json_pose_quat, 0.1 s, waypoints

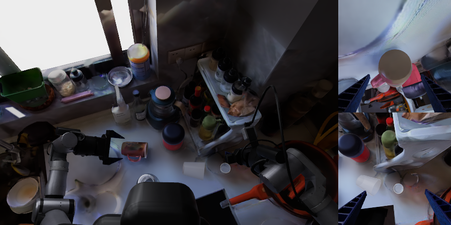R 344 -319 304, 54 16 -83, 24 -97 -3, 103. L 425 186 65, 19 -70 -69, 95 -5 31, 97. Camera 45 -33 1169, 47 -1 -88, 1 -100 2
{"right": {"position": [0.344, -0.319, 0.304], "rotation": [0.048, -0.949, -0.113, -0.290], "gripper": 0.103}, "left": {"position": [0.425, 0.186, 0.065], "rotation": [0.358, 0.704, 0.590, -0.168], "gripper": 0.097}}

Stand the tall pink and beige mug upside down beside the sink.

{"left": {"position": [0.428, 0.175, 0.054], "rotation": [0.333, 0.704, 0.599, -0.187], "gripper": 0.088}}
